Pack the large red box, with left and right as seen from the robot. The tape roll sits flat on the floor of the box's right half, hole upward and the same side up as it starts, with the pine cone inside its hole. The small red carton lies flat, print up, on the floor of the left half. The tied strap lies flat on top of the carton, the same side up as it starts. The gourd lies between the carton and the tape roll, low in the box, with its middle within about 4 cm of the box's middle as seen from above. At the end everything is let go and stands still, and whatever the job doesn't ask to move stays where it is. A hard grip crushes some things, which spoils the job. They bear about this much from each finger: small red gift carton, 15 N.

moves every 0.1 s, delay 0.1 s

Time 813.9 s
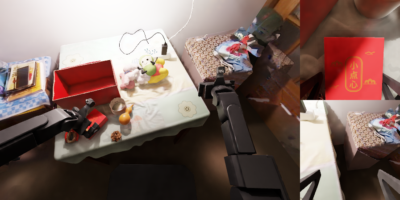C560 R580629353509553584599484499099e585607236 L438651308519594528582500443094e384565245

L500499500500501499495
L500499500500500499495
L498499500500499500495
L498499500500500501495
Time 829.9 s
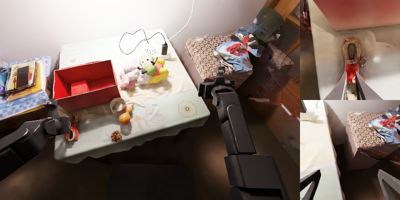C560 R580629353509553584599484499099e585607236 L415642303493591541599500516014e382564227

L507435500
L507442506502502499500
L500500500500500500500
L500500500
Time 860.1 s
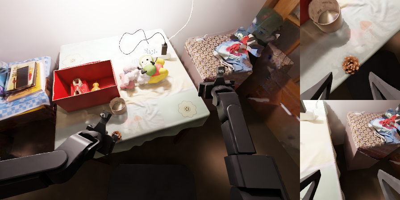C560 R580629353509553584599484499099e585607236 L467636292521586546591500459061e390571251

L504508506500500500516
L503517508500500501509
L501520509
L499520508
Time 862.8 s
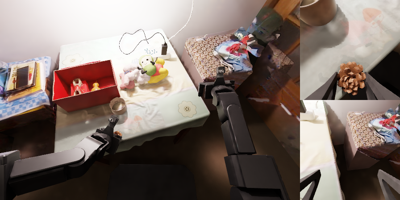C560 R580629353509553584599484499099e585607236 L469652294521587546591500458044e395577252

L496474499
L496462498
L498446505
L500435511503502500500
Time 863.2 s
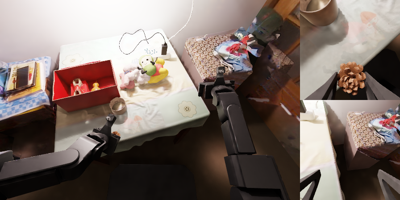C560 R580629353509553584599484499099e585607236 L468644292520588543592499460044e393574252

L497432526504503499500
L494437534503504498500
L483451550504502500500
L478462559505502501500
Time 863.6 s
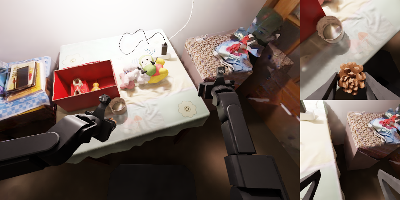C560 R580629353509553584599484499099e585607236 L468622300524588542590497456044e388564258

L472479565504502502500
L466490570503500503500
L461497571502498504500
L463498571502499503500
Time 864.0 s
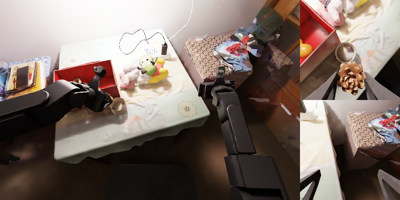C560 R580629353509553584599484499099e585607236 L463614320528587541586496449044e385555263

L466498568502499503500
L471498566502499502500
L478498556
L478498549501498501500
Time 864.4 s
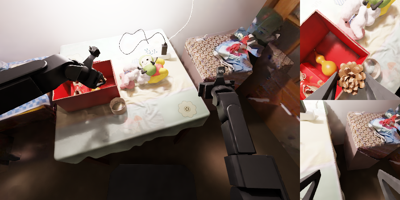C560 R580629353509553584599484499099e585607236 L452615346528587541584499446044e388551271

L483497536
L486496528501499501500
L493497516
L496496510e503502503
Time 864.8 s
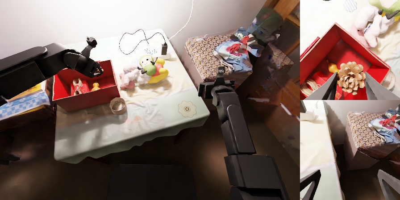C560 R580629353509553584599484499099e585607236 L446615358527587542584499446044e391550276

L499496506e502502501
L500496506
L498501502
L498501501
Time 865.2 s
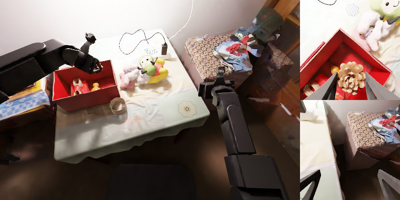C560 R580629353509553584599484499099e585607236 L446613360528586543585499447044e392550277

hold
hold
hold
hold
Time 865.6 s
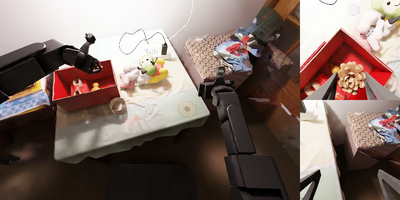C560 R580629353509553584599484499099e585607236 L446613361528586543585499447044e392550277

hold
L500505502
L500512504
L501526505
L500537505
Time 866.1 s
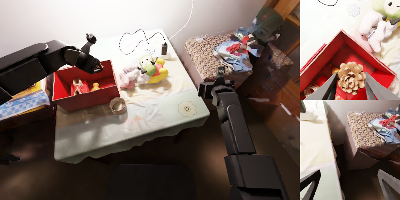C560 R580629353509553584599484499099e585607236 L446614362528586544584500447044e393551278

L498535501
L496534501498499501500
L496535504
L497541502498498501500
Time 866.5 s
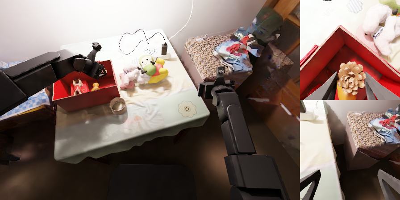C560 R580629353509553584599484499099e585607236 L447627366528585545584500446044e398556281

L497540498497498501500
L496533497
L494526497
L495521497
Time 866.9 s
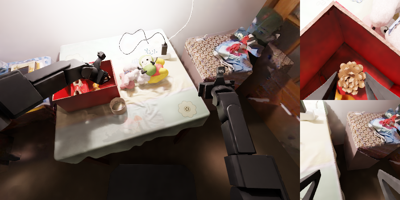C560 R580629353509553584599484499099e585607236 L447640367528585544585500447044e404561284

L497518496
L498515496
L499513496
L498513496
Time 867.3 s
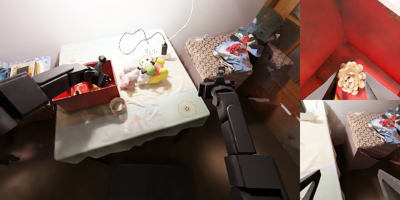C560 R580629353509553584599484499099e585607236 L446645367527586544585500447044e407563286

L499512496
L498512495
L499511495
L499509495
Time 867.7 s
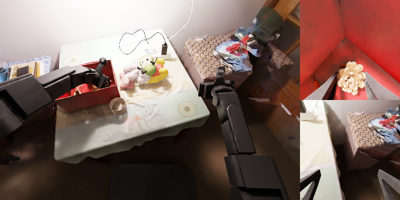C560 R580629353509553584599484499099e585607236 L446648367527586544585500447044e408564286

L499506496
L500504496
L499503497
L500503496
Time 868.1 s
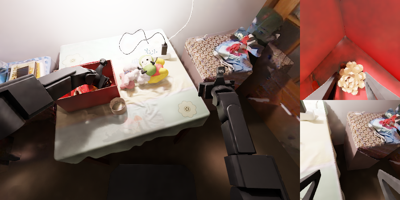C560 R580629353509553584599484499099e585607236 L446649367527586544585500448044e409565286

L500503497
L500502497
hold
hold
hold
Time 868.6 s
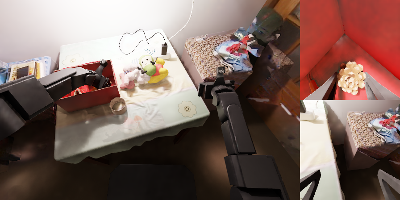C560 R580629353509553584599484499099e585607236 L446650366527586543585500447044e409565286

hold
L500499500500501500517
L500499500500501500517
L499499501500500500511
L499499501
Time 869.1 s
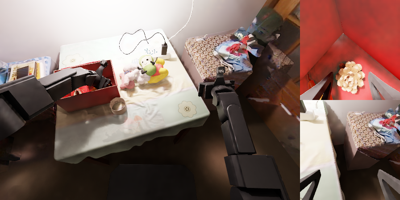C560 R580629353509553584599484499099e585607236 L446650366527586543585500447059e409565286

L499498501
hold
L500498501
L498492501
L496486501
L497469502
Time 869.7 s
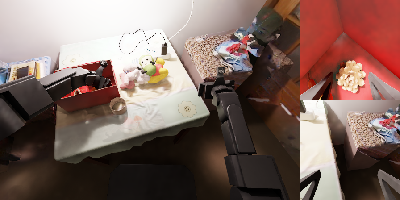C560 R580629353509553584599484499099e585607236 L447650365527587542584500446059e408564286

L496455501
L496436505
L501424507503500499500
L508428502504499498500
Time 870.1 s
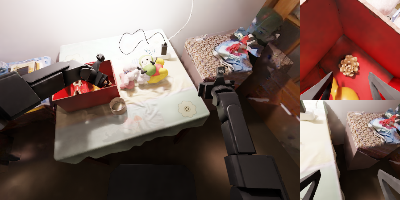C560 R580629353509553584599484499099e585607236 L445637364525589539585499447059e402560283

L511438493504497498500
L515461471500492499500
L519474457499487499500
L528489439497485498500
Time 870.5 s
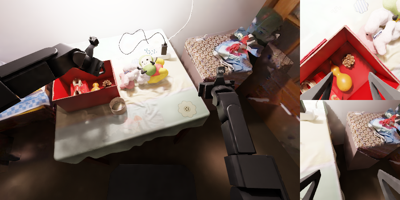C560 R580629353509553584599484499099e585607236 L447617360518588545592502460059e395555278

L532496430497483499500
L531500437498487499500
L531504447498491497500
L521521465498494498500
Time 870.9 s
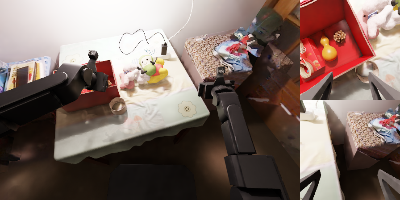C560 R580629353509553584599484499099e585607236 L453617337504589544599502488059e394562271

L518536477498498498500
L508537488e512524489
L499535495
L496521500
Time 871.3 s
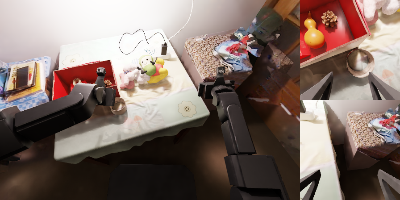C560 R580629353509553584599484499099e585607236 L459630329504590543600500491059e398571268

L496511501
L499503501
L501502499
L501500499
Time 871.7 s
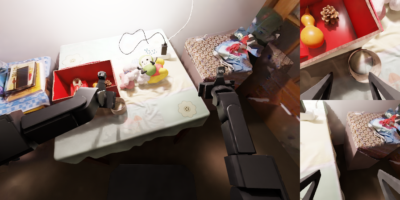C560 R580629353509553584599484499099e585607236 L458634330503590543600501492059e399573267

hold
hold
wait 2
L500504502499500499472
L499508507499500499472
